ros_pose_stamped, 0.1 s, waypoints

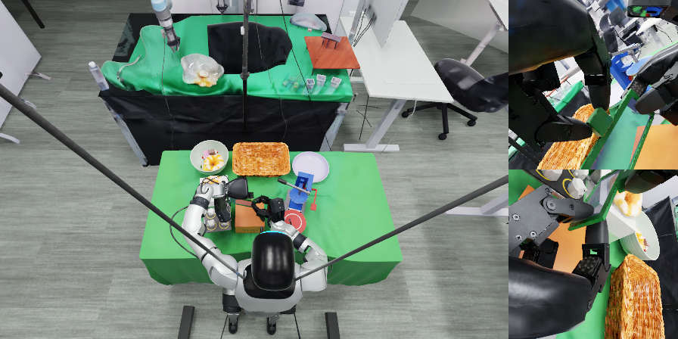R 328 62 188, 16 99 3, 96 -15 -22, 1, tips -2 84 120, 4 93 121, -40 49 63. L 347 105 229, 34 -6 -94, 15 99 -1, 20, tips -13 -73 122, -11 -103 121, -51 -47 58. Camera -164 47 1265, 53 1 -85, 3 -100 1
right_pose: {position: {x: 0.3282, y: 0.0620, z: 0.1884}, orientation: {x: -0.578, y: -0.388, z: -0.492, w: 0.523}}
right_gripper: {position: 0.0008}
right_thumb: {thumb_x: -0.0019, thumb_y: 0.0842, thumb_z: 0.1204}
right_index: {index_x: 0.0044, index_y: 0.0930, index_z: 0.1209}
right_middle: {middle_x: -0.0400, middle_y: 0.0494, middle_z: 0.0630}
left_pose: {position: {x: 0.3469, y: 0.1054, z: 0.2285}, orientation: {x: 0.073, y: 0.982, z: -0.019, w: 0.173}}
left_gripper: {position: 0.0201}
left_thumb: {thumb_x: -0.0129, thumb_y: -0.0729, thumb_z: 0.1220}
left_index: {index_x: -0.0113, index_y: -0.1026, index_z: 0.1210}
left_middle: {middle_x: -0.0506, middle_y: -0.0473, middle_z: 0.0576}

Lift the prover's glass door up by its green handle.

right_pose: {position: {x: 0.3275, y: 0.0622, z: 0.1868}, orientation: {x: -0.582, y: -0.391, z: -0.485, w: 0.522}}
right_gripper: {position: 0.0000}
right_index: {index_x: 0.0044, index_y: 0.0931, index_z: 0.1209}
left_pose: {position: {x: 0.3475, y: 0.1059, z: 0.2286}, orientation: {x: 0.073, y: 0.982, z: -0.020, w: 0.173}}
left_gripper: {position: 0.0426}
left_thumb: {thumb_x: -0.0136, thumb_y: -0.0669, thumb_z: 0.1233}
left_index: {index_x: -0.0127, index_y: -0.1075, index_z: 0.1222}
